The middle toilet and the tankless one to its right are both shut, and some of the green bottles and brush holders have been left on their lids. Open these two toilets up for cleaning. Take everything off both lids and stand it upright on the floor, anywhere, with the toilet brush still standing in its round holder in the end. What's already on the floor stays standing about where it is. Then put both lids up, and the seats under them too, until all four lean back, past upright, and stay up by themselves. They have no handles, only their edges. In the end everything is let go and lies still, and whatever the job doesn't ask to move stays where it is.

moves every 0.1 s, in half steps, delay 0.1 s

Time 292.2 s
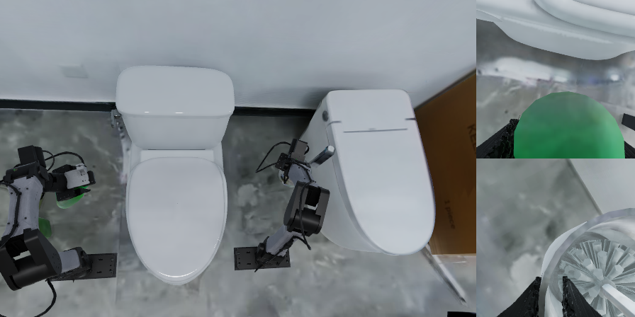C569 R609803350524591533589493455016 L422777315548586520530505405049

R509616519507510490490 L490662503501498490490
R509616515507510490490 L496658496501498490490
R509616511507510490490 L500654494503498492490
R509614511507510490490 L505642490503496492490
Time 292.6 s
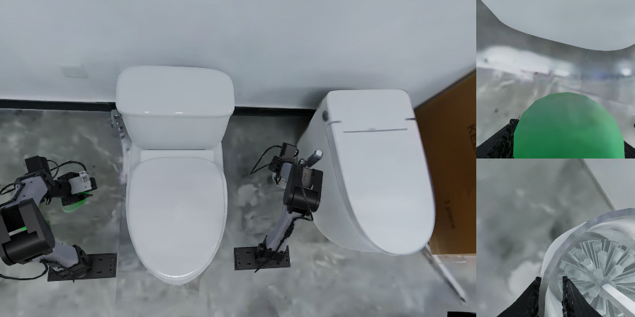C569 R607825353525591532588493453016 L418803316548585520532504405049

R511610515509508489490 L509632487501496492490
R513606521511508489490 L513614485501496492490
R514604523511508489490 L517602483499496490490
R515600517511508487490 L521590479497498490490
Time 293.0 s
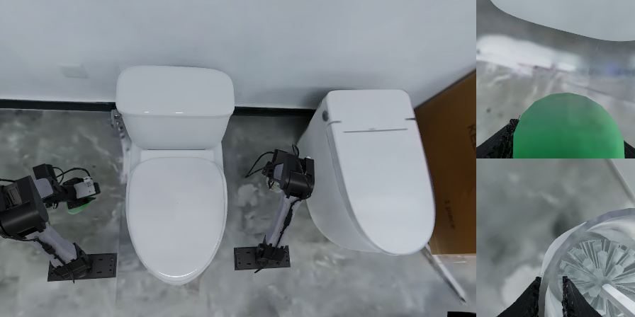C569 R606846354525592531587493451016 L416822317547585523533507406049

R515596509509506487490 L522584473495498490490
R514586501507506490490 L526576468493500488490
R516576497505506490490 L526572468493500488490
R516566497505506490490 L526562468493500488490
